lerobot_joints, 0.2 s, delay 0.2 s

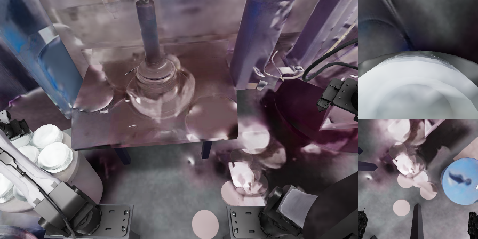R joints -38 66 67 -69 0 -1, 195 -381 187, 28 -22 -93, -61 -79 0, 94. L joints 56 155 109 -24 6 18, 324 679 -140, 27 22 -94, 60 -80 -1, 87. Camera -82 -9 561, 58 2 -81, 2 -100 -2
{"right_j1.pos": -38.0, "right_j2.pos": 66.5, "right_j3.pos": 66.6, "right_j4.pos": -69.0, "right_j5.pos": 0.1, "right_j6.pos": -0.6, "right_grip.pos": 100, "left_j1.pos": 55.9, "left_j2.pos": 155.0, "left_j3.pos": 108.5, "left_j4.pos": -23.6, "left_j5.pos": 5.6, "left_j6.pos": 17.5, "left_grip.pos": 92}

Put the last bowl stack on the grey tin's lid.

{"right_j1.pos": -38.0, "right_j2.pos": 66.5, "right_j3.pos": 66.6, "right_j4.pos": -69.0, "right_j5.pos": 0.1, "right_j6.pos": -0.6, "right_grip.pos": 100, "left_j1.pos": 55.4, "left_j2.pos": 157.7, "left_j3.pos": 108.8, "left_j4.pos": -23.2, "left_j5.pos": 5.2, "left_j6.pos": 16.1, "left_grip.pos": 100}
